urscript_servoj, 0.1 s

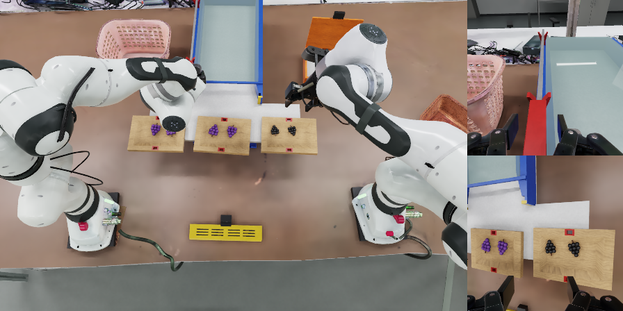R joints 7 -48 33 -151 45 115 20, 240 -202 331, 2 34 -94, -5 -94 -34, 66. L joints -95 8 45 -139 110 141 -145, 476 159 214, 89 -5 -46, -5 -100 1, 51. Camera -304 -4 1267, 38 1 -93, -2 -100 -1
servoj([0.1171, -0.8326, 0.5841, -2.6361, 0.7783, 2.0014, 0.3443]) # right
rq_move(64) # right
servoj([-1.6565, 0.1407, 0.7809, -2.4218, 1.9180, 2.4611, -2.5295]) # left
rq_move(107) # left

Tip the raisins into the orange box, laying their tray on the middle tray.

servoj([-1.6910, 0.0335, 0.7668, -2.4830, 1.8749, 2.3794, -2.4619]) # left
